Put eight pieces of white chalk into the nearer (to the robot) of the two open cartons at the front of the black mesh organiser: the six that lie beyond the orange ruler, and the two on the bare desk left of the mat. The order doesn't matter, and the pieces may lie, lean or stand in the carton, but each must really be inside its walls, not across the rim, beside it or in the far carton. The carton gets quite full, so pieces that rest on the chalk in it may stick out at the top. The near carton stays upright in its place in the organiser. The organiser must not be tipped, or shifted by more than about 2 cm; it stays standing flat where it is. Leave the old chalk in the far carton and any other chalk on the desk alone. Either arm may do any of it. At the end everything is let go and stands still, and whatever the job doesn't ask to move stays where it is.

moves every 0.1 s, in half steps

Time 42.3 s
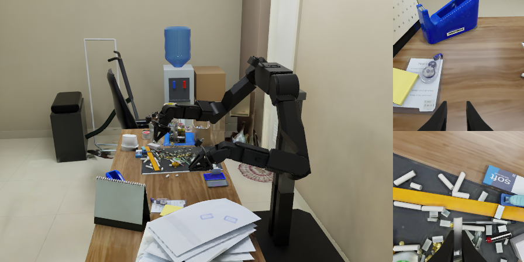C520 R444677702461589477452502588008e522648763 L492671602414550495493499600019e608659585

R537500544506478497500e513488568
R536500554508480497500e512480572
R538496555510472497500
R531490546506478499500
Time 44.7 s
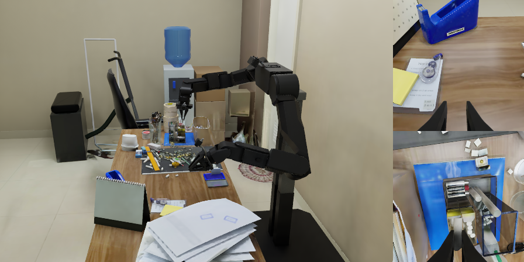C520 R478669766490599489401490500008e539609816 L492671602414550495494499600019e608659585

R491492561508488499500e501474506
R491494547506496499500
R495510530502498498500
R496520520500496500500
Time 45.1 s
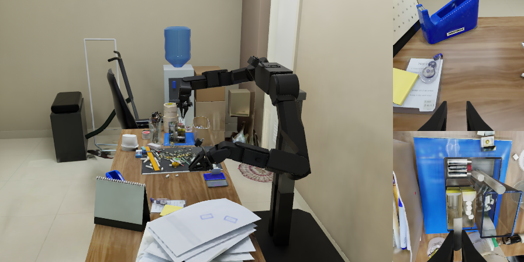C520 R477669774490599493401490492008e540606817 L492671602414550495494499600019e608659585

R496522516500498498500
R499522512
R497522508500500498500
R498520504
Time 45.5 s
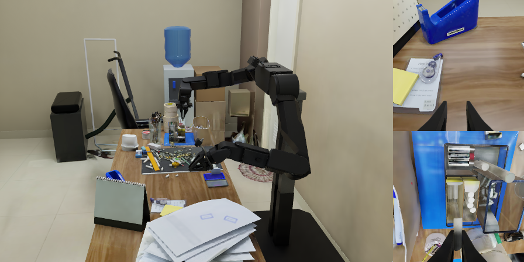C520 R477671778491599495401490490008e540607818 L492671602414550495494499600019e608659585

R500520500498498498500e494500495
R498520500e492498495
R500516504500498498500
R492504501
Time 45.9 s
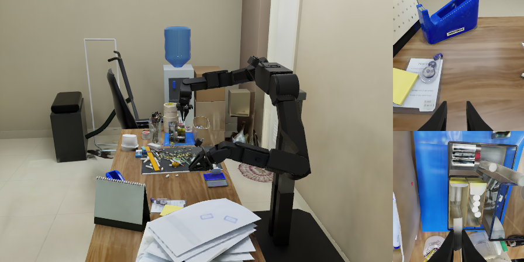C520 R478675779492600495401491488008e540607817 L492671602414550495494499600019e608659585

R494502497
R494502497
R494502497
R494502497
